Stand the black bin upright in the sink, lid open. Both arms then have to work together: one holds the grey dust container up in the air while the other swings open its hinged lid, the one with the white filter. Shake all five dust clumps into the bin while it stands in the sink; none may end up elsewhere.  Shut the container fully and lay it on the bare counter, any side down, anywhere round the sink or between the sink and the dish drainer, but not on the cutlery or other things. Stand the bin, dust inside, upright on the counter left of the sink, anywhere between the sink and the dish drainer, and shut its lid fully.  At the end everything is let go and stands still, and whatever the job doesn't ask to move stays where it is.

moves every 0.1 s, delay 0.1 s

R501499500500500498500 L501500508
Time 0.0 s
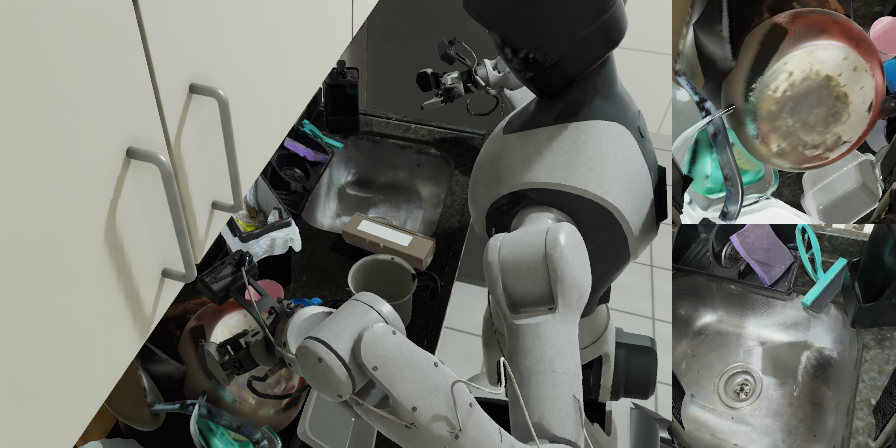C543 R546713593404528499500502600121e636732531 L465675384441560553567500574121e559689333

R502498500500501497500 L502501516500502500500
R505494501500502493500e526485514 L504502535500504501500
R508493502500503490500e535477520 L506503550501505500500
R510493501502502485500 L509504565500507500500e489480495
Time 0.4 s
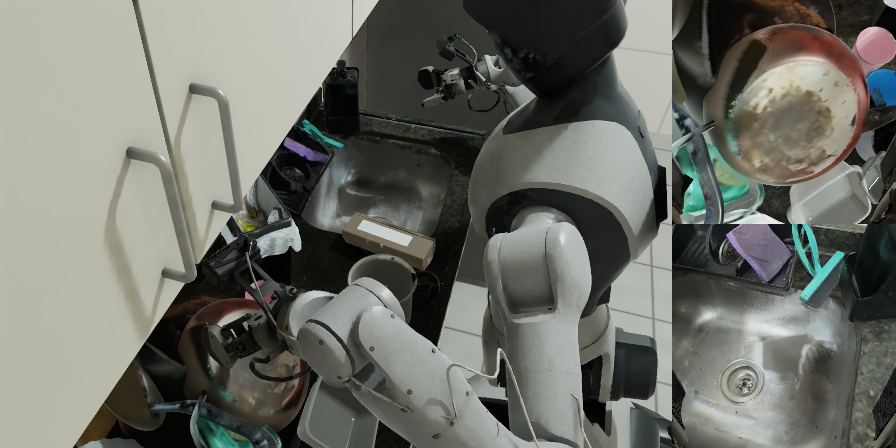C543 R548711594407536502504504600121e641728536 L466675396442559556570500572121e557686333

R511490500501503484500 L509505572500508501500e483472494
R510487501501503484500e527466530 L511508576499508500500
R510487502501503485500e528460531 L511508575499508500500
R511489502501503484500 L512507576499509500500
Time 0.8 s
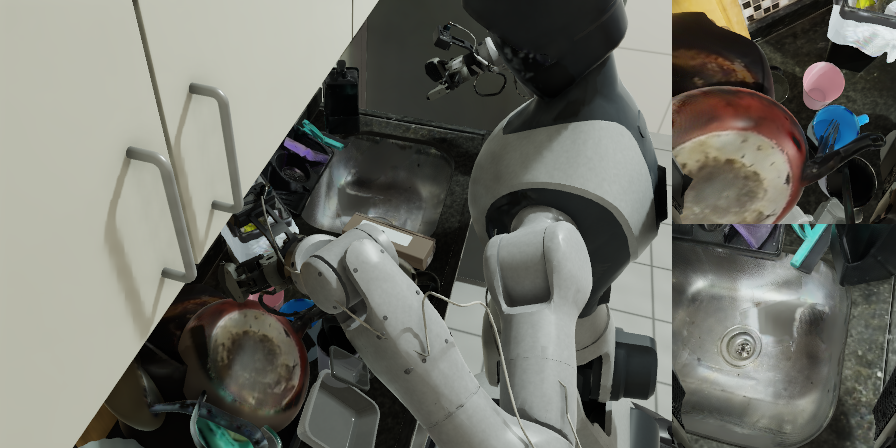C543 R552707595415553506509504599121e650718545 L468676422446557562575500566121e550675332

R511489501501503484500 L512508575499509500500
R509488501501503486500e511463526 L512509574499508500500
R507489501501502488500e512461523 L512509574499508500500
R506495501501501490500 L511509573499508500500
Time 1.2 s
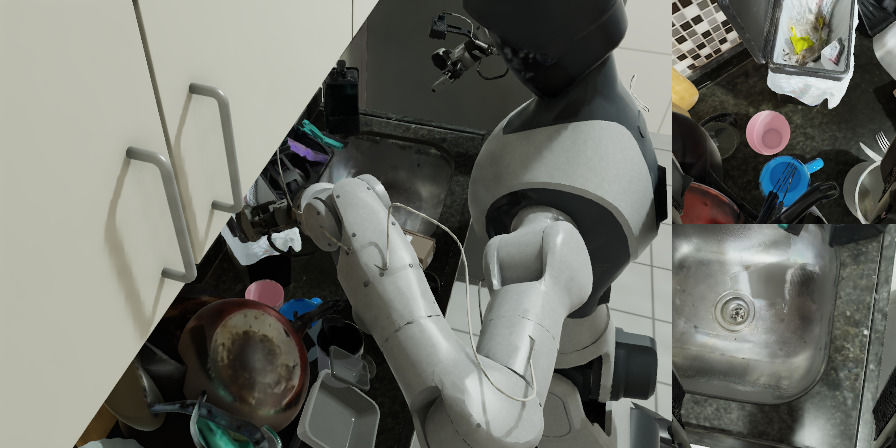C543 R556703595428569510515502599121e655705555 L472676453452555569582499558121e534652338

R504497501501501493500 L510509573499507501500
R502498500 L509507566499507501500
Re507489501 L509507559499507500500
Re509488499 L505504541500504500500
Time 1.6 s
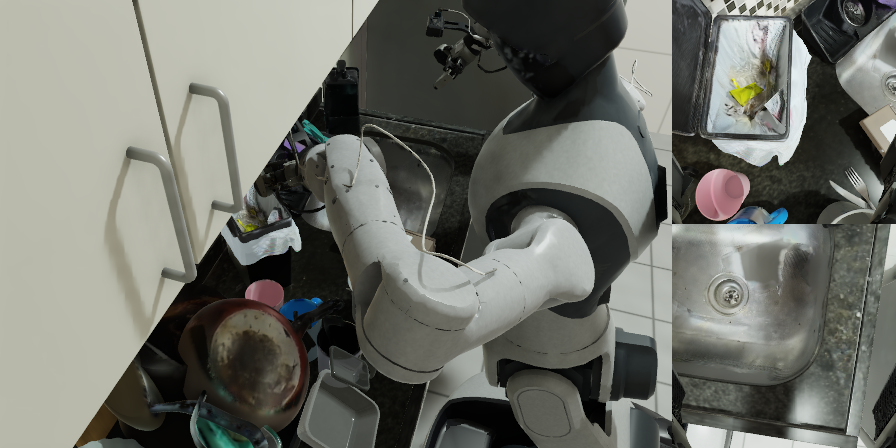C543 R557702596433574511517500599121e656699559 L476678481458554573587500549121e519633357

L504503527
L501502512
L501501504
hold
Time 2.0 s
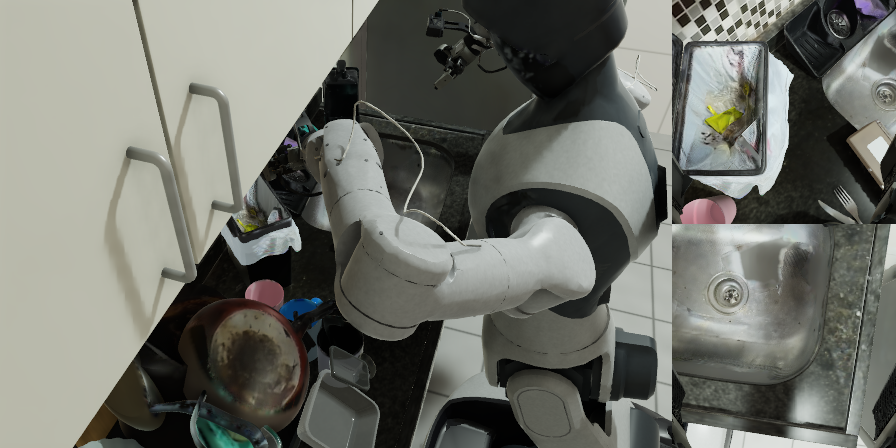C543 R557702596434574511517500599121e658696559 L477679491460554574588500547121e514629366

hold
L499505500498501499460
L498510500497501499460
L495522498494500497460
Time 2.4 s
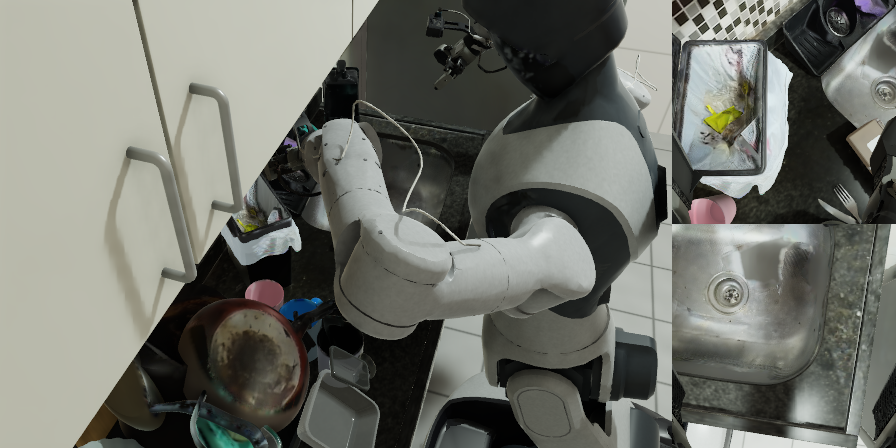C543 R557702595434574511517500599121e658696559 L477680491461555574589500547100e513629367

L493532496491500495460
L490540495488500494464
L489544495486500493478
L489544498488500494492
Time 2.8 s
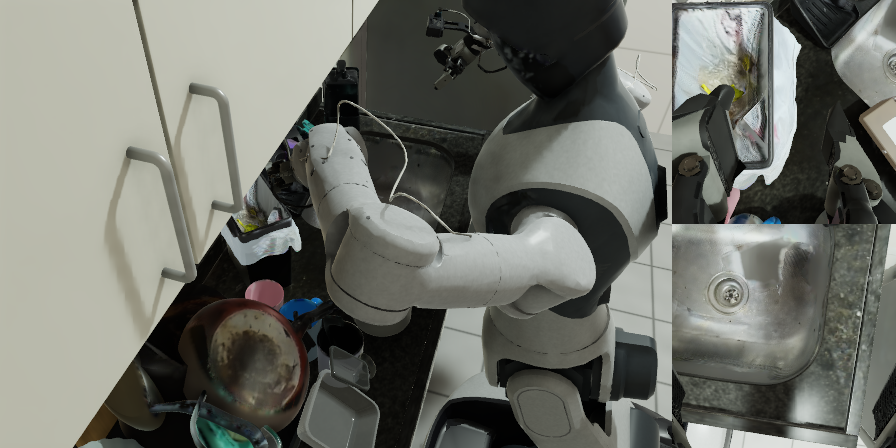C543 R557702595434574511517500599121e658696559 L474693489466567565589500546047e511629373

L489541501490500495500
L490538506493500496500
L490533510496500498500
L491530513
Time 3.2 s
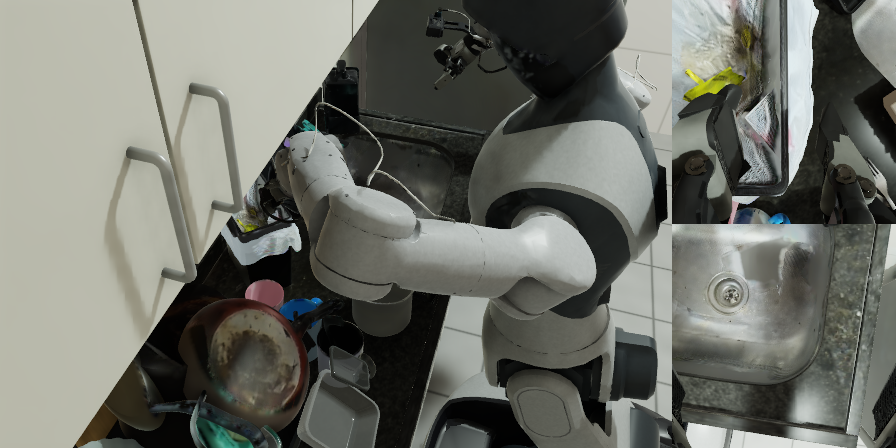C543 R557702595434574511517500599121e658696559 L469708491470577557589500546043e506631382

L491528515
L493523514
L495520511
L497512507
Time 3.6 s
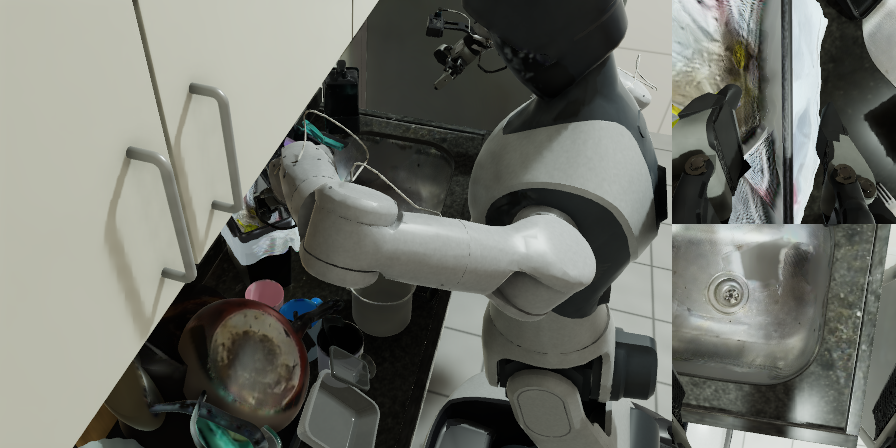C543 R557702595434574511517500599121e658696559 L466717497470577556589500546043e502636390

L498507504
L499503502499500500460
L499502501499500500460
L500502500500500500470
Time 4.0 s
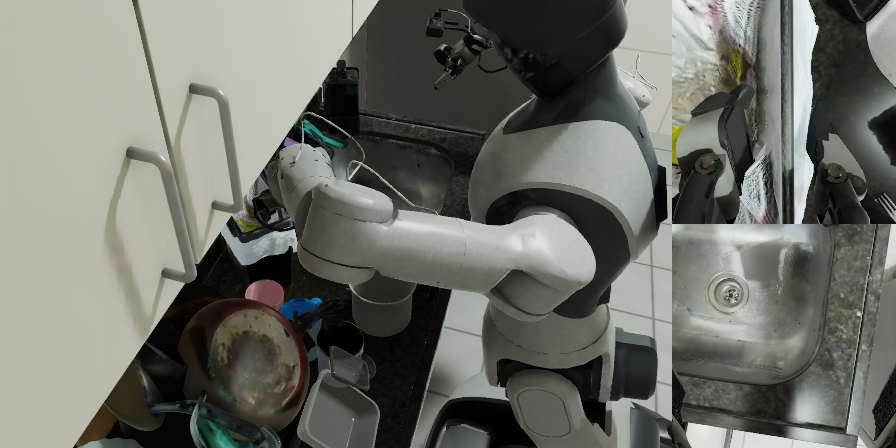C543 R557702595434574511517500599121e658696559 L465720499471578556589500546020e501637393

L500501500500500500490
L502502499500500499493
L502502499500500499493
L502502499500500500493
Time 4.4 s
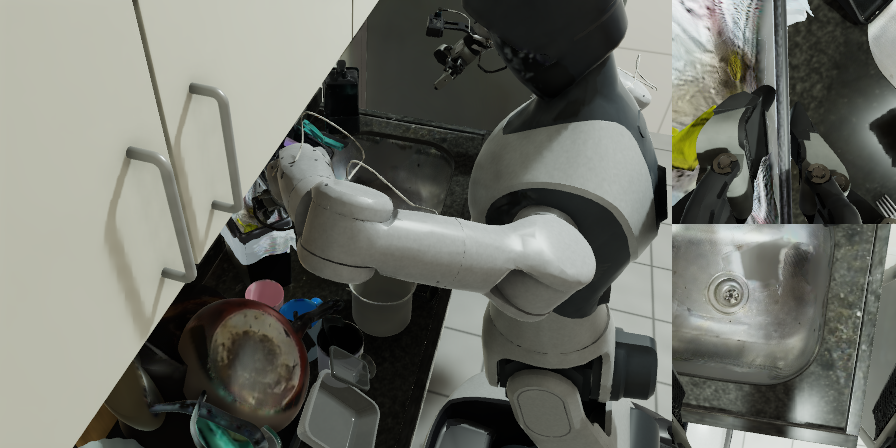C543 R557702595434574511517500599121e658696559 L465720499470577556589501546007e501637393

L502502499
L502502500
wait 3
L500500499499500500493
L500499499498500502493
L500492499497500504493
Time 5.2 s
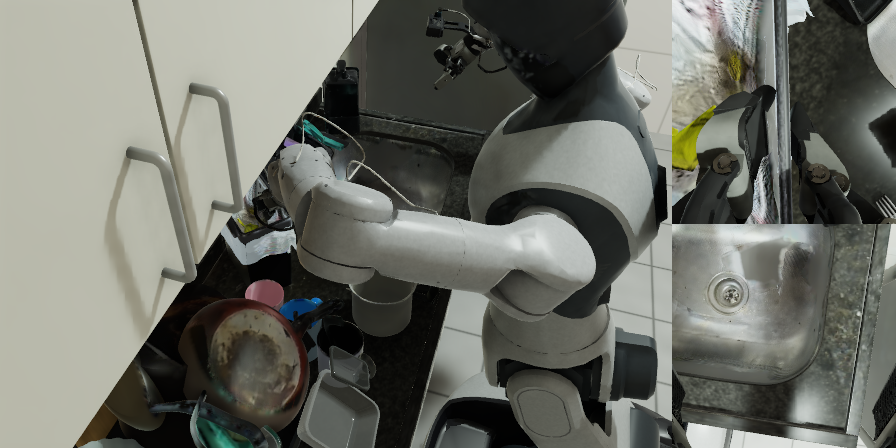C543 R557702595434574511517500599121e658696559 L465720499470577556589501546007e501637393

L499485498497500506493
L500470499498501507494
L503456502498502507494
L513449508501504506495
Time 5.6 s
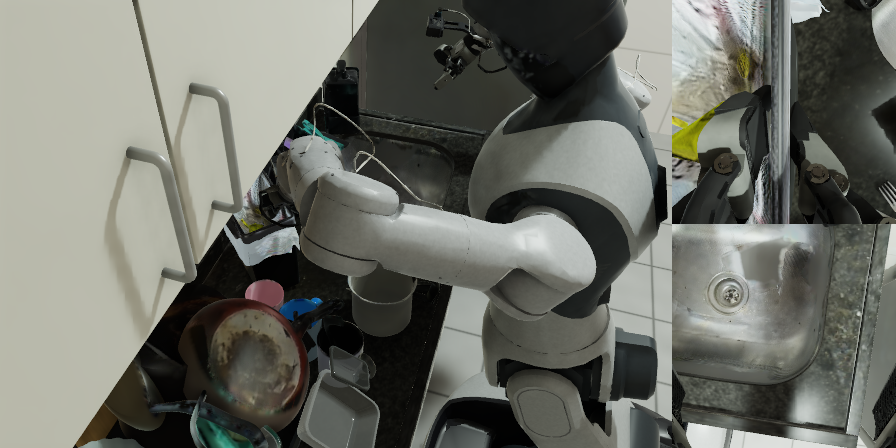C543 R557702595434574511517500599121e658696559 L468716497467580551589508545006e503633393

L522448513503507505495
L539463518502513503495
L548475522502516503495
L555484525502519503495
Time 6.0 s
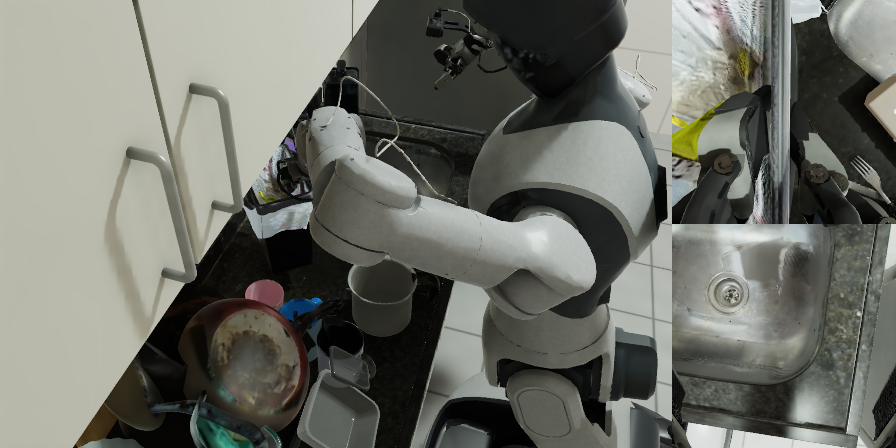C543 R557702595434574511517500599121e658696559 L481704501472579555594510533006e507626392

L557486526502520503495
L558487527503520502495
L559487528503520502495
L558489529503519502495
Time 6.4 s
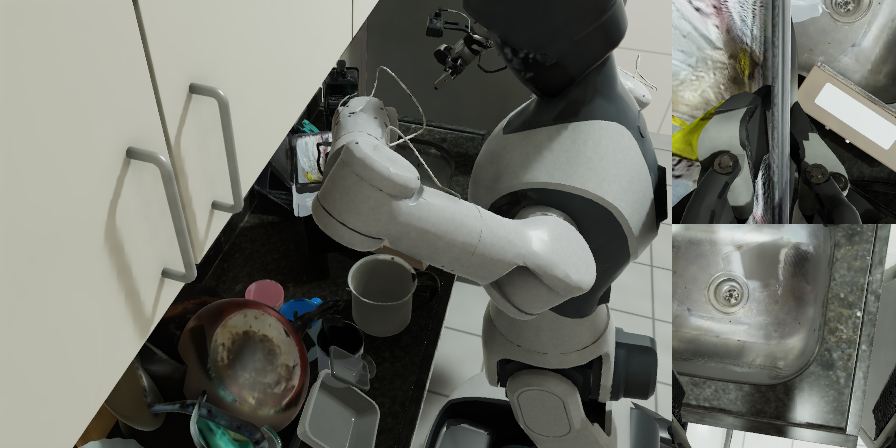C543 R557702595434574511517500599121e658696559 L506702509489579561599509505006e507624397

L559490529503519502495
L555491534502519502495
L551492540502518502495e513490544
L544494548503515502495e518492550
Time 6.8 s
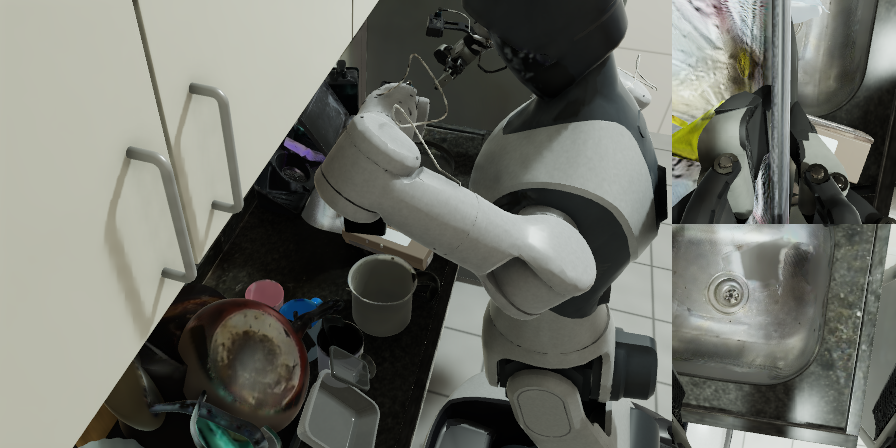C543 R557702595434574511517500599121e658696559 L531702520507579561597509478006e509624409

L539496552503514502495
L530505548503512502495
L525515542503510501495
L514533528502505501495e511515535
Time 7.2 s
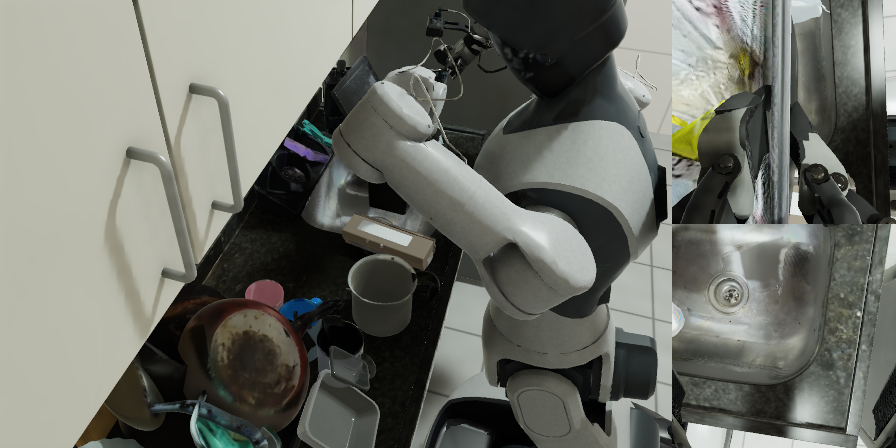C543 R557702595434574511517500599121e658696559 L547705537518578560591510459006e514625429

L506545517502502501495e507520529
L497556508
L495559506
L488560507
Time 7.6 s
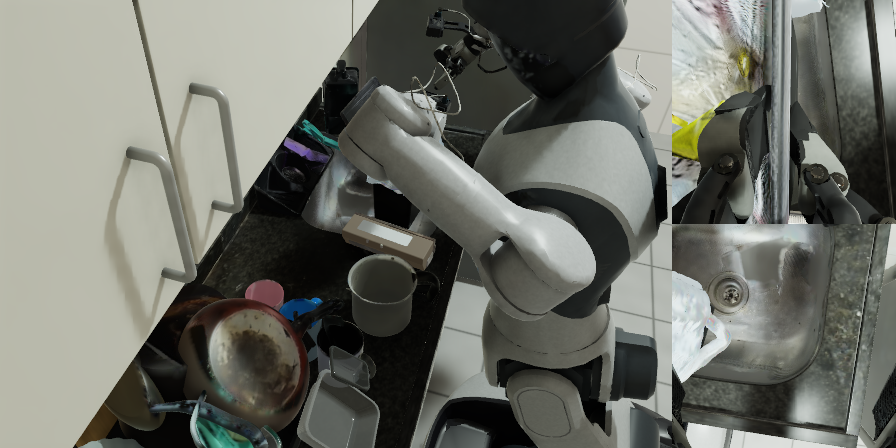C543 R557702595434574511517500599121e658696559 L551726542520578560589511456006e516635440

L483559509e493548513
L478552511e494547509
L479547511
L483534510
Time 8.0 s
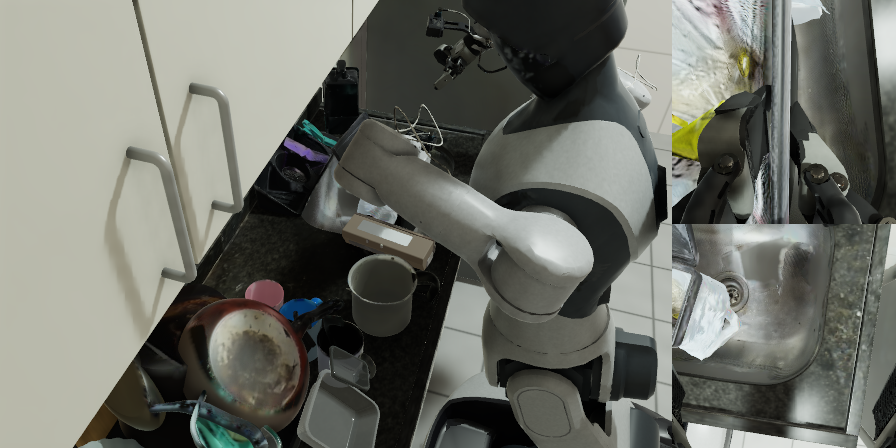C543 R557702595434574511517500599121e658696559 L545750544521578559589510456006e514652445

L486524508
L492511507
L495503506
L493501504501500502535
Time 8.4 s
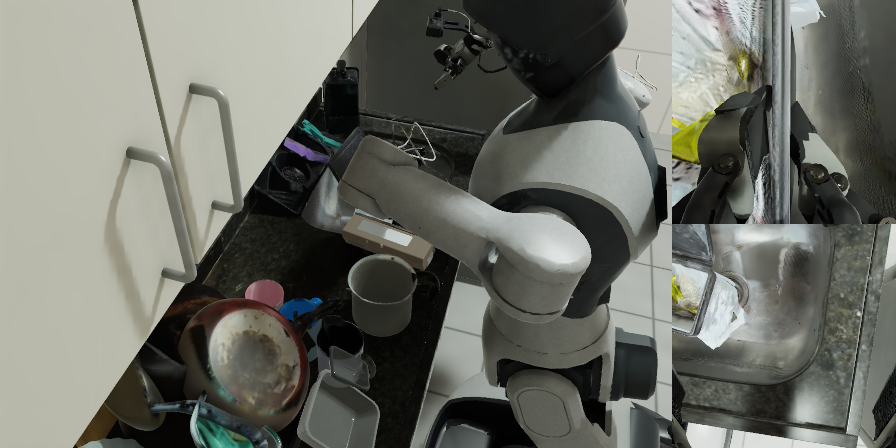C543 R557702595434574511517500599121e658696559 L543759546521577560589510456006e515660448

L493501503501500502535
L494499502501500502526
L496497502501500501508
L496497502
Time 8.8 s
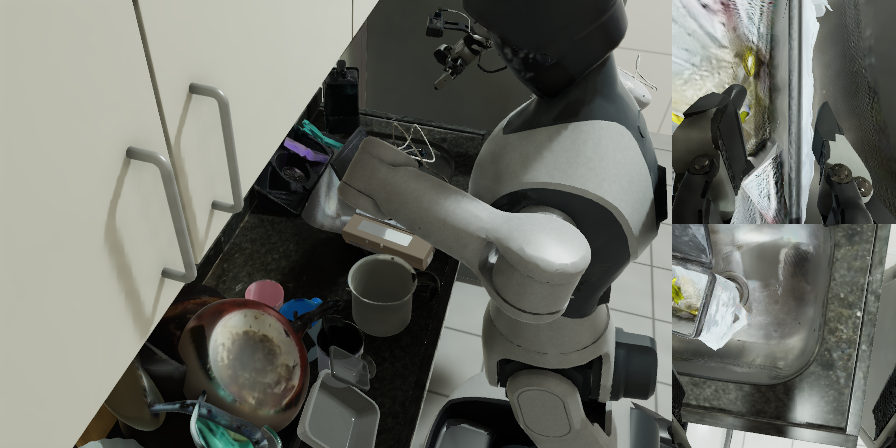C543 R557702595434574511517500599121e658696559 L542760546521577560589511456038e515661448

L495497503
L496497503
L498498502
hold
